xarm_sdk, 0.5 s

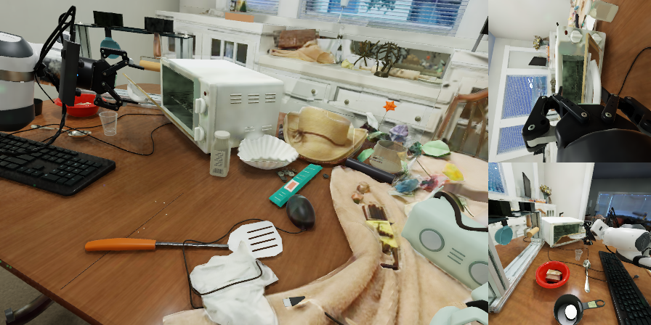R 585 -54 156, 76 -61 -22, -19 10 -98, 87. Camera 21 -638 352, 81 37 -45, 47 -88 11
arm.set_servo_cartesian([585.4, -54.5, 156.2, -102.5, -2.3, -128.1])
arm.set_gripper_position(843)

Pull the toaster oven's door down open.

arm.set_servo_cartesian([585.2, -55.2, 150.8, -104.3, -2.4, -128.3])
arm.set_gripper_position(850)
